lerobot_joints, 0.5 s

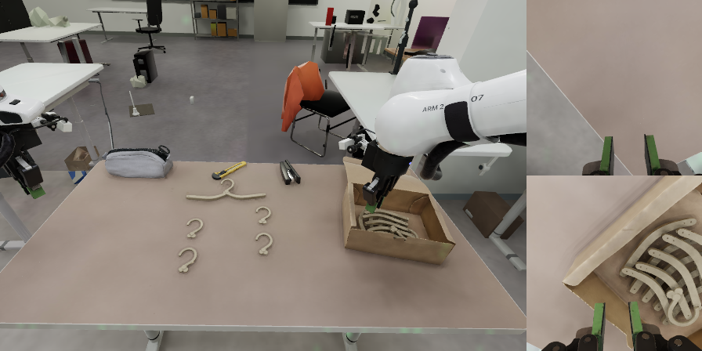R joints 11 -21 6 -145 3 125 -22, 397 -286 136, 0 0 -100, 63 -77 0, 19. L joints -25 -37 34 -144 22 111 29, 374 506 182, 0 0 -100, -51 -86 0, 29. Camera -75 4 577, 80 -2 -60, 0 -100 3
{"right_j1.pos": 10.9, "right_j2.pos": -21.2, "right_j3.pos": 6.1, "right_j4.pos": -145.3, "right_j5.pos": 2.6, "right_j6.pos": 124.6, "right_j7.pos": -21.6, "right_grip.pos": 23, "left_j1.pos": -24.8, "left_j2.pos": -37.5, "left_j3.pos": 34.2, "left_j4.pos": -144.0, "left_j5.pos": 21.9, "left_j6.pos": 111.3, "left_j7.pos": 29.0, "left_grip.pos": 36}

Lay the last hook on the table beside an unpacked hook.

{"right_j1.pos": 3.6, "right_j2.pos": -21.9, "right_j3.pos": -1.4, "right_j4.pos": -153.1, "right_j5.pos": -1.1, "right_j6.pos": 131.9, "right_j7.pos": -25.0, "right_grip.pos": 24, "left_j1.pos": -24.8, "left_j2.pos": -37.5, "left_j3.pos": 34.2, "left_j4.pos": -144.0, "left_j5.pos": 21.9, "left_j6.pos": 111.3, "left_j7.pos": 29.0, "left_grip.pos": 35}
